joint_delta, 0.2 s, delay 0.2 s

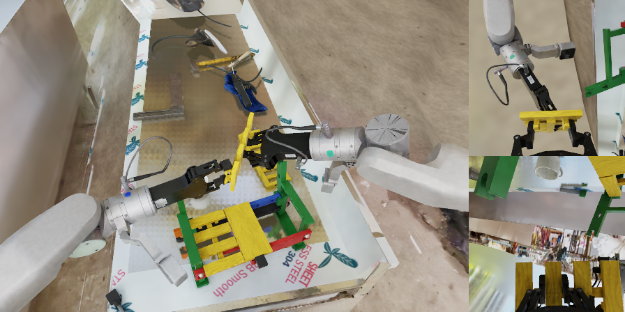R joints 106 49 -96 -94 -98 -21 -22, 535 -18 265, 46 80 -39, -89 41 -20, 21. L joints -100 58 106 -97 16 -32 20, 477 40 264, 27 -96 4, 22 2 -98, 48. Camera 121 71 694, 68 -10 -73, -15 -99 0

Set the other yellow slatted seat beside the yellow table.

R502500497500498499499479 L500499500500501500501463
